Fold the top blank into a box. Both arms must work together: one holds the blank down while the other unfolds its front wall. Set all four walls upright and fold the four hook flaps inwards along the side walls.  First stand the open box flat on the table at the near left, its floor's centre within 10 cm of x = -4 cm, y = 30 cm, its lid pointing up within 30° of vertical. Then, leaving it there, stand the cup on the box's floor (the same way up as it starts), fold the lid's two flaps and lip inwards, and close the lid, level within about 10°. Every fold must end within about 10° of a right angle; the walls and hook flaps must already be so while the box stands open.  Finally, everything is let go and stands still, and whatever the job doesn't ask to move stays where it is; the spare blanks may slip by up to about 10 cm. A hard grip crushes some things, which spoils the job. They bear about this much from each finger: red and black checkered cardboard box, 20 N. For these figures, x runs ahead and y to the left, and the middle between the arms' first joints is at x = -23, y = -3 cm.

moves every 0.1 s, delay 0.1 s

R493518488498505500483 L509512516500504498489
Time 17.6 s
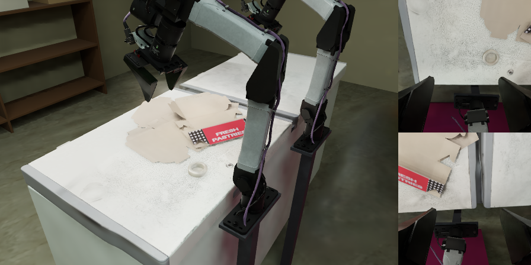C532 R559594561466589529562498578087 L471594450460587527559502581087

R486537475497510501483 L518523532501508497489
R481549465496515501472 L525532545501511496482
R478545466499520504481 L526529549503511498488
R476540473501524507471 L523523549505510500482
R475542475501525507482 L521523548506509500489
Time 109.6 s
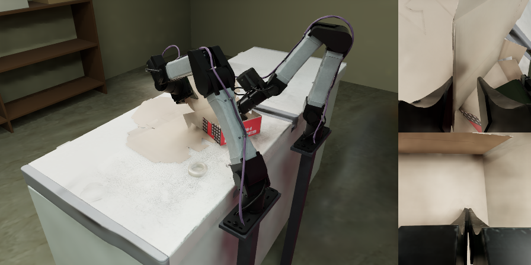C532 R523663526422562495464461585000 L495640544548545576582446481029

R505506498499500497500 L520467471522513520495
R505506498499500497500 L518471471521512520495
R505506498499500497500 L517474472520511518494
R505506498499500497500 L517476473519510517500
R505506498499500497500 L511479482515507513500
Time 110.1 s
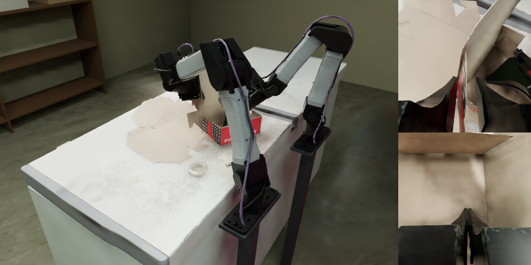C532 R523663526422562495464461585000 L501634534549540578587472459024

R505506498499500497500 L507481489511505508500
R505506498499500497500 L501470496508503506500
R505506498499500497500 L500460496506502506500
R505506498499500497500 L498448497506502506500
R505506498499500497500 L498439496506502507500
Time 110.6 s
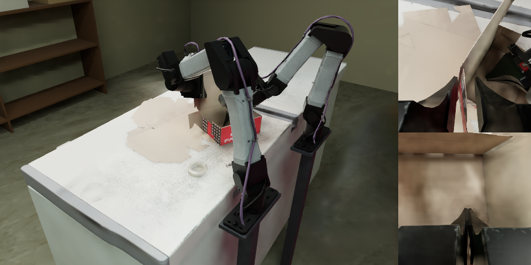C532 R523663526422562495464461585000 L503629532551536578586484452023

R505506498499500497500 L499444495504501505500
R505506498499500497500 L501452493502501504500
R505506498499500497500 L499468497499500501500
R505505498499500497500 L496481501497499498500
R506506498499500497500 L493494506494497493500
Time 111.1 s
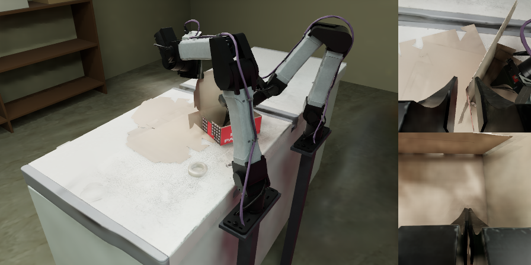C532 R523663526422562495464461585000 L500611536550534580586494448023

R506506498499500497500 L491507510490495488500
R505506498499500497500 L491514511486493484500
R505506498499500497500 L491512511486492482500
R505506498499500497500 L491508510487492483500
R505506498499500497500 L491507509487492483500
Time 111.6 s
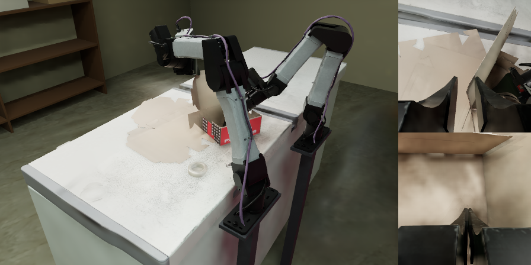C532 R523663526422562495464461585000 L496613543551534579586482452023

R505506498499500497500 L494504504489493487500
R505506498499500497500 L497503499492495490500
R505506498499500497500 L499501494494496493500
R505506498499500497500 L499500494495497495500
R505506498499500497500 L499500494496497496500
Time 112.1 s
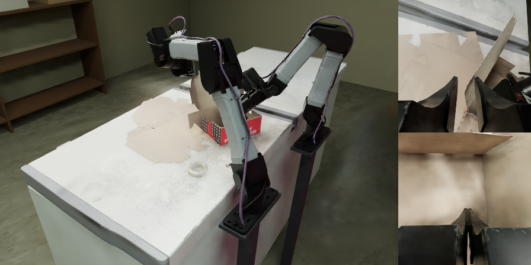C532 R523663526422562495464461585000 L495614546551534579585470458023

R506506498499500497500 L499500495496497497500
R506506498499500497500 L498500495497498498500
R505506498499500497500 L498500496498498499500
R505506498499500497500 L499499497
R505505498499500497500 L500498498
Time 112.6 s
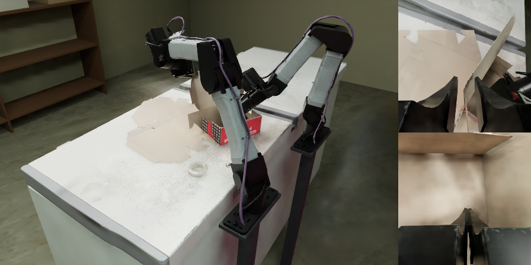C532 R523663526422562495464461585000 L495615545551535579585466460023

R505506498499500497500 L500499499
R505506498499500497500
R505506498499500497500
R505506498499500497500
R505506498499500497500
R505506498499500497500 L500498499
R505506498499500497500 L500497499
R505506498499500497500 L501496499
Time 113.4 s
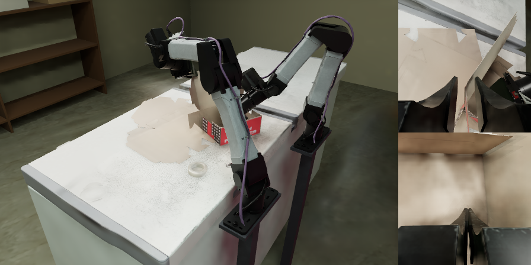C532 R523663526422562495464461585000 L494615544550536579585465461023

R505505498499500497500 L501496499
R505506498499500497500 L501496500
R505506498499500497500 L500497501
R505506498499500497500
R506506498499500497500
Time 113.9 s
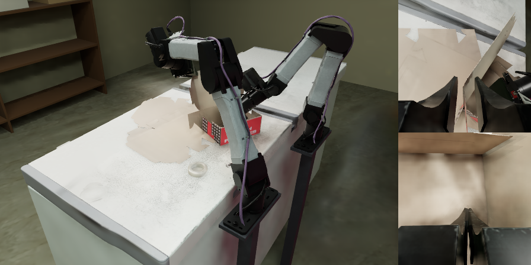C532 R523663526422562495464461585000 L495615544550535579586465461023

R505506498499500497500
R505506498499500497500 L502512497497498496500
R505505498499500497500 L504525492494497491500
R505506498499500497500 L507536488494496491500
R506506498499500497500 L507537488496497493500
R505506498499500497500 L506531489500498497500
R505506498499500497500 L504524491504498501500
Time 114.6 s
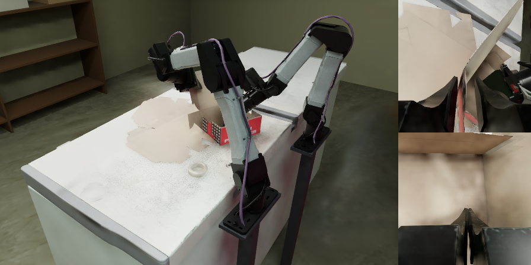C532 R523663526422562495464461585000 L499628538552539576582453468023

R505506498499500497500 L504510491508500505500
R505505498499500497500 L505500490510502509500
R505506498499500497500 L505491491512504511500
R505506498499500497500 L507490489512505512500
R505505498499500497500 L507492490511505512500
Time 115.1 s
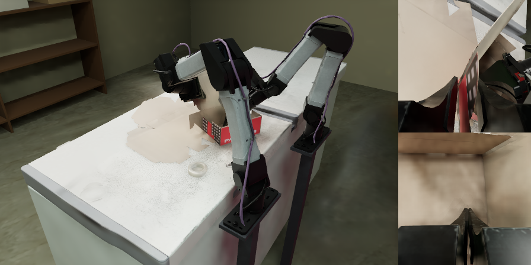C532 R523663526422562496464461585000 L502633532550537578584459466023

R505506498499500497500 L506494491510505511500
R506506498499500497500 L503496496508504508500
R505506498499500497500 L501498500506503506500
R505506498499500497500 L492494490504503504500
R505506498499500497500 L484490478503502502500
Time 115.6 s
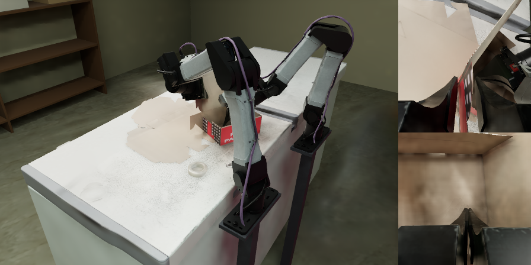C532 R523663526422562496464461585000 L504631529549536579586470460023

R505506498499500497500 L476484470501501499500
R505506498499500497500 L473480467499501496500
R505506498499500497500 L467478474492501488500
R506506498499500497500 L463478480487499481500
R505505498499500497500 L469503489480497472500
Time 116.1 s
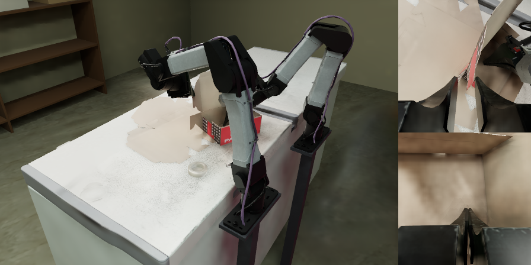C532 R523663526422562496464461585000 L489622520545538581589471465023

R505506498499500497500 L483535489472495464500
R505506498499500497500 L500561494468494458500
R506506498499500497500 L506567499467492457500
R505505498499500497500 L506564503468490459500
R505506498499500497500 L504560507470489462500
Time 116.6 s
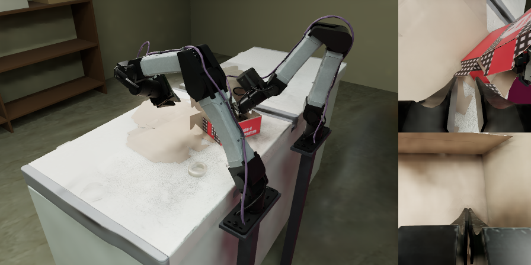C532 R523663526422562496464461585000 L478634519551544574575436486023

R505506498499500497500 L513551511477492471495
R506506498499500497500 L524545514483495479495
R505506498499500497500 L530535513490497486490
R505506498499500497500 L531531510494499491491
R505506498499500497500 L524520499497498495492
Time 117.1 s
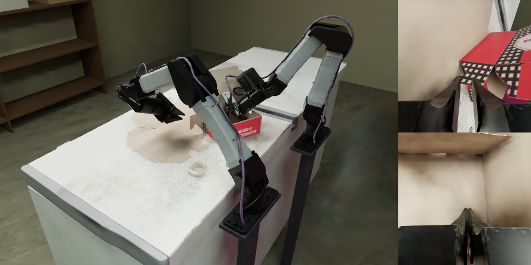C532 R523663526422562496464461585000 L484651522557545568555417509013

R505506498499500497500 L516505491500498499495
R505506498499500497500 L515493486504497503495
R506506498499500497500 L517489485506496505495
R506506498499500497500 L521492488507495506500
R505506498499500497500 L522496493507494507500
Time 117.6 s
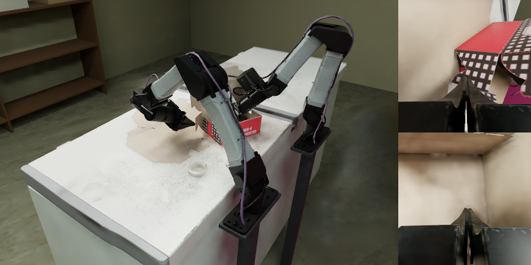C532 R523663526422562496464461585000 L494653516556546569554417512000

R505506498499500497500 L519499501507495507500
R505506498499500497500 L517499508506495507505
R505506498499500497500 L513498512506496506500
R505506498499500497500 L511498512505496505500
R505506498499500497500 L506498510504497503500
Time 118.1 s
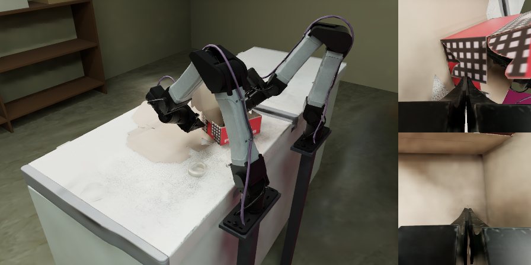C532 R523663526422562496464461585000 L503653514548546575560421510000

R505506498499500497500 L502499509503498502500
R505506498499500497500 L500500506
R506506498499500497500 L501501504
R505506498499500497500 L503502502
R505506498499500497500 L503502502
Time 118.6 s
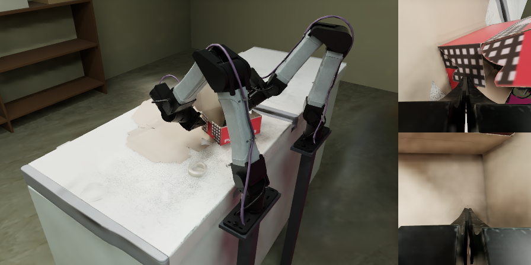C532 R523663526422562496464461585000 L503652516545545577562422510000

R505506498499500497500 L503502501
R505506498499500497500 L502501501
R506506498499500497500
R505505498499500497500
R505506498499500497500
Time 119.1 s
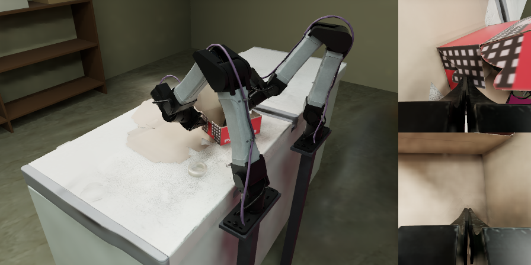C532 R523663526422562496464461585000 L504652516545544578562422509000

R505506498499500497500
R505506498499500497500
R503497499499500497500 L488498490
R500488500499500497500 L476495480
R501475500499500497500 L470491468496499501514
R502462501 L465487461493497503506
R503447500495497503500 L479487449484493508505
R498433499492495508500 L492488438475489513500
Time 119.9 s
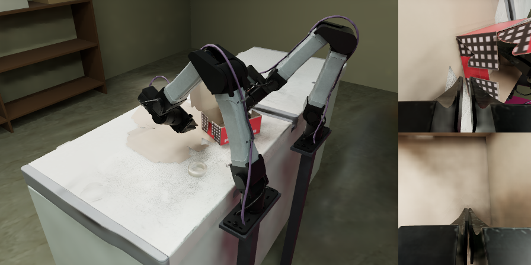C532 R529663528430572498463467587000 L494651508540549577563424516006

R496418500487492516500 L497488428467485517509
R499411496482488520500 L499495421461481518508
R503411492478486521500 L499504415457478517511
R504411487477483522500 L498510410454475516507
R496409484477481523500 L497510408453474516511
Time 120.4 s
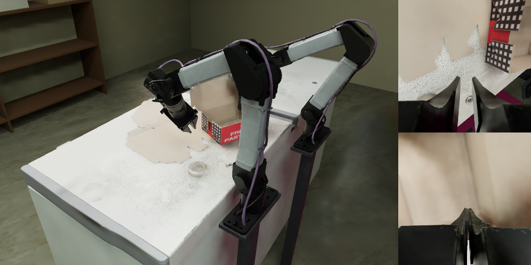C532 R538645535429570490471484594000 L492643485508579561573454550017

R490406484478481523500 L497508408453473516507
R479405486479481523500 L498519425462478512506
R474406489480483523500 L500528444471484507500
R472407490480485523500 L501525463481490503500
R473407492481486523500 L499513478488494502500
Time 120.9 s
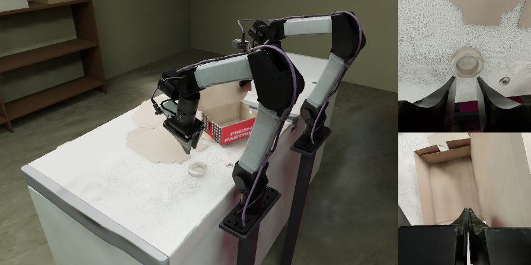C532 R537621538425557467465509593000 L491649461482596523561492579027

R473417493484488522514 L496503489493497502500
R474428494487489521509 L496501493495498502500
R473445497491491519526 L497501494496499501500
R469455504495492519519 L498501494496499501500
R468463508498493518533 L498501495497499500500
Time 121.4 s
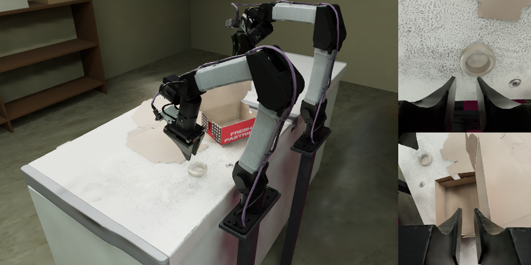C532 R529606542423544453460524588022 L491650458480597517559498581027

R466466510500494518521 L499501496
R473464504502494518513 L500501497
R479462498503494519500 L501501498
R482460495504494519500
R483459494504494520500
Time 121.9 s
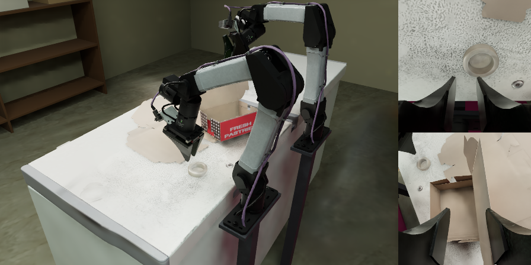C532 R525608547424543451460529587049 L490651457479597515558500581027

R482459494505494520500
R483460495505494519500
R485464495504495518500
R489471494503495515500
R493480494501497511500
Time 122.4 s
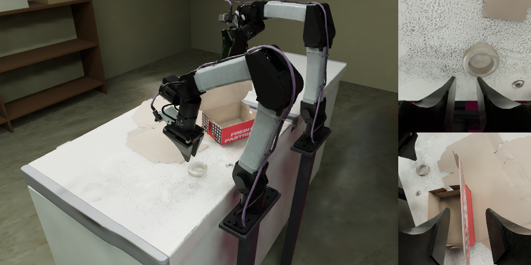C532 R522602547422537451456523587049 L490651457480597515558500581027

R497484494500498508500
R499488496501499505500
R500495497 L499498501
L499498501
R500504500
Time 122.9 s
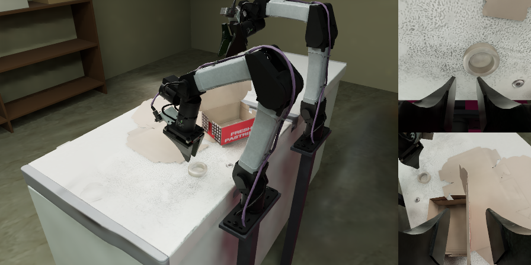C532 R520597546420531449452517586049 L490651457480597514558500581027

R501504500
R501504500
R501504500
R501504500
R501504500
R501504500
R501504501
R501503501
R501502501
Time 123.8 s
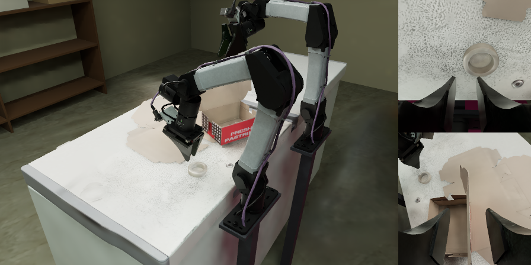C532 R520597546420531449452518586049 L490651457480597515558500581027

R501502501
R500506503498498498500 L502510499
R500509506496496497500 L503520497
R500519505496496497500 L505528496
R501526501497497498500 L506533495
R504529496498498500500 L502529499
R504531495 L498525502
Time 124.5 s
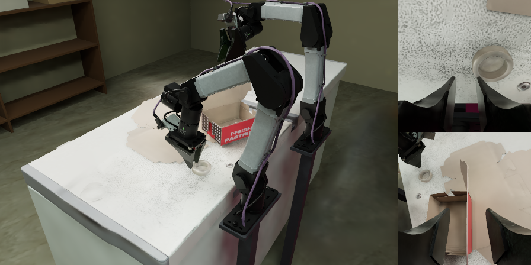C532 R521604546423533445450523584049 L492657455482598513558500581027

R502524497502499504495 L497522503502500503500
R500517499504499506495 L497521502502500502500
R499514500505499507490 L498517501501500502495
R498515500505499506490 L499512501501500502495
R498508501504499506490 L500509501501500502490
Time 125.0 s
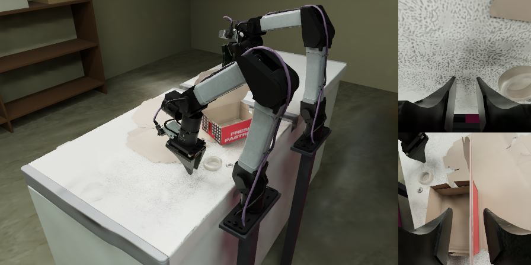C532 R523617543424533444451528583040 L492662455481597513558500581025

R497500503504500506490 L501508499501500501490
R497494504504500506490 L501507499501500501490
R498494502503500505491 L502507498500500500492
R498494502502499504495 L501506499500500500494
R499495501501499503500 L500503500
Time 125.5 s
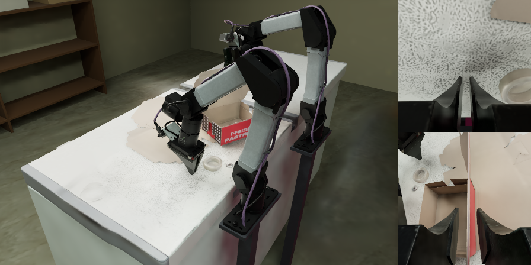C532 R523619543423533445450524583024 L492664455481597514558500581008

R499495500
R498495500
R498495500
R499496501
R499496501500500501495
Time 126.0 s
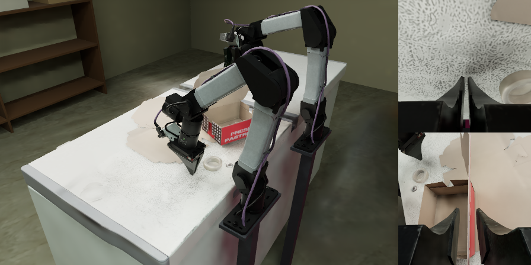C532 R523619543423532444449522583023 L492664455480597514558500581005

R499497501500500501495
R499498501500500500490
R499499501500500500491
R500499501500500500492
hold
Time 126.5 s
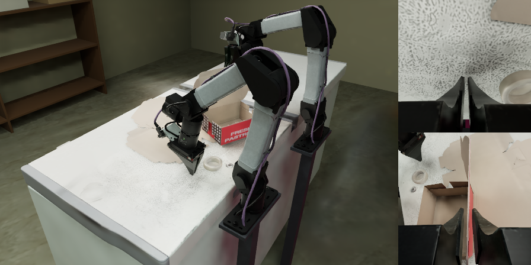C532 R522617543423531444449521583010 L492664455480597514558500581005

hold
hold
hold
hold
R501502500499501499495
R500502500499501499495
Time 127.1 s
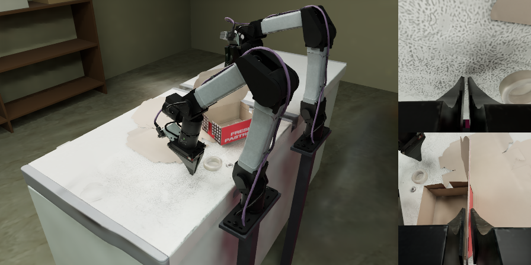C532 R522617543423531444448520583004 L492664455480597514558500581005

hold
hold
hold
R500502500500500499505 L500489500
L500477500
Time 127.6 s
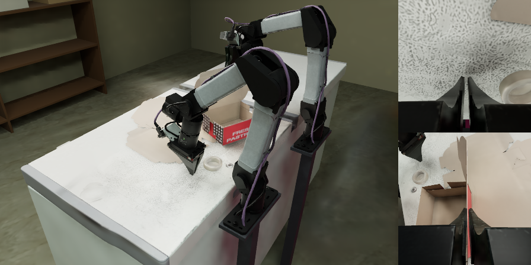C532 R522617543423531444449521583002 L492664455480597514558500581005

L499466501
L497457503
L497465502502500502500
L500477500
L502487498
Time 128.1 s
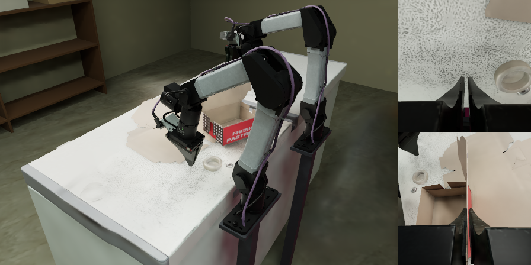C532 R522617543423531444449521583002 L491656456480597514558500581005

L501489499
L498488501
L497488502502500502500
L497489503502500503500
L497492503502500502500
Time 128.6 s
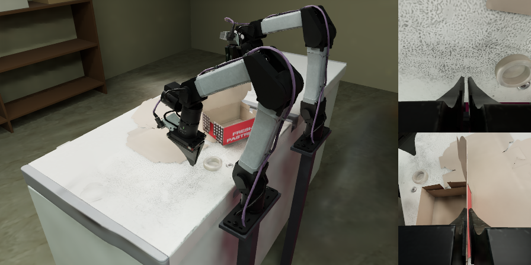C532 R522617543423531445449521583002 L492655455481597513558500581005

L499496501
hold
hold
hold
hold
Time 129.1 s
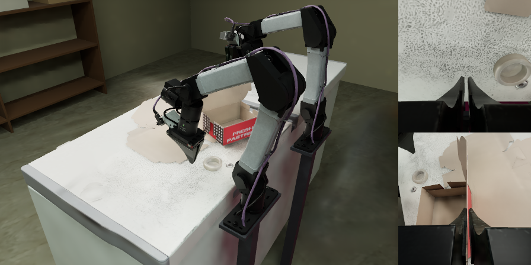C532 R522618543423531445449521583002 L492653455480597514558500581005

L512504509500500501511
L525508517500500501511
L536512522500500500519
L540517519499498500513
L525516509499495500508
